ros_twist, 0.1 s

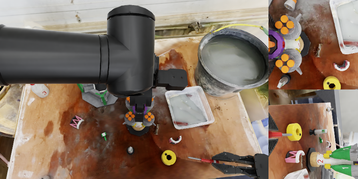R 177 -308 60, 22 92 -32, 97 -25 -6, 14. L 353 -36 202, 0 0 -100, -99 11 0, 48. Camera 155 -5 761, 44 -3 -90, -7 -100 0

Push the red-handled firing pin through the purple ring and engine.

right_twist: {linear: {x: 0.114, y: 0.059, z: 0.188}, angular: {x: 0.19, y: 0.40, z: 0.26}}
right_gripper: {position: 0.000}
left_twist: {linear: {x: 0.000, y: 0.000, z: 0.000}, angular: {x: 0.00, y: 0.00, z: 0.00}}
left_gripper: {position: 0.004}
